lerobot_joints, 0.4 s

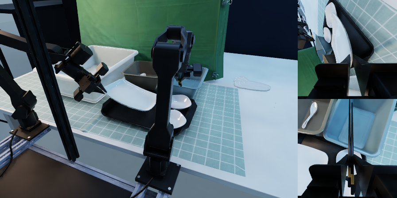R joints 4 100 82 -46 -7 -13, 418 -254 141, 41 14 -90, 31 -95 -1, 10. L joints -61 71 47 -26 -10 80, 189 21 139, 46 -48 -75, -51 55 -66, 2. Camera -384 -429 533, 78 33 -53, 38 -92 -1
{"right_j1.pos": 3.6, "right_j2.pos": 100.4, "right_j3.pos": 81.8, "right_j4.pos": -46.2, "right_j5.pos": -6.7, "right_j6.pos": -13.1, "right_grip.pos": 12, "left_j1.pos": -61.0, "left_j2.pos": 71.1, "left_j3.pos": 47.1, "left_j4.pos": -25.8, "left_j5.pos": -9.7, "left_j6.pos": 79.7, "left_grip.pos": 3}

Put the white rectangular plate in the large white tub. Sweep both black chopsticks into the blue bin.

{"right_j1.pos": 4.3, "right_j2.pos": 135.7, "right_j3.pos": 128.4, "right_j4.pos": -65.6, "right_j5.pos": -3.7, "right_j6.pos": -14.2, "right_grip.pos": 0, "left_j1.pos": -58.4, "left_j2.pos": 67.3, "left_j3.pos": 49.6, "left_j4.pos": -29.4, "left_j5.pos": -8.3, "left_j6.pos": 81.6, "left_grip.pos": 0}
